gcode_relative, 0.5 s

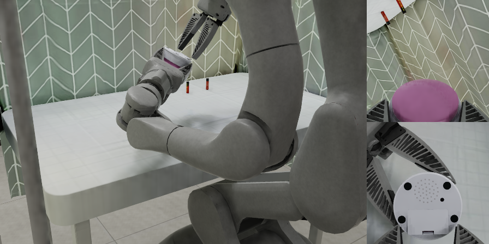R 472 1 206, 17 47 -87, 98 5 22, 59. L 468 51 183, 68 -72 13, 61 65 46, 80. Camera -476 648 427, 78 -52 -36, -55 -83 1

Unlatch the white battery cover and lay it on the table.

T1 G91 G1 X0.2 Y4.7 Z-8.2 A0.0 B0.0 C0.0 S60.9
T2 G91 G1 X-0.1 Y-0.3 Z-0.6 A0.0 B0.0 C0.0 S40.2
